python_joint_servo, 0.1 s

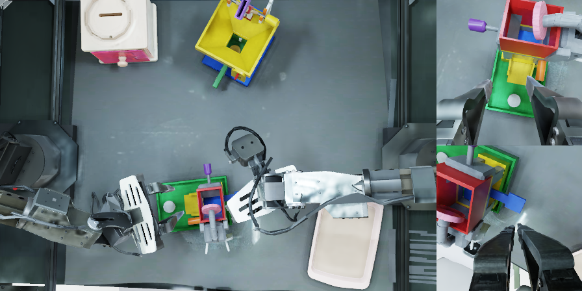R joints 5 5 16 9 53 64, -74 -50 135, -15 26 -95, 44 -85 -30, 0. L joints -24 -8 40 30 39 115, -84 115 118, 13 -47 -88, -95 -31 3, 45. Camera 6 -4 876, 5 3 -100, 1 -100 -3
right.servo_j([0.087, 0.079, 0.283, 0.152, 0.918, 1.122])
right.gripper.move(0.000)
left.servo_j([-0.427, -0.132, 0.698, 0.531, 0.675, 2.015])
left.gripper.move(0.045)

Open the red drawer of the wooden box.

right.servo_j([0.081, 0.058, 0.264, 0.156, 0.912, 1.124])
left.servo_j([-0.367, -0.179, 0.757, 0.529, 0.713, 1.932])
left.gripper.move(0.046)
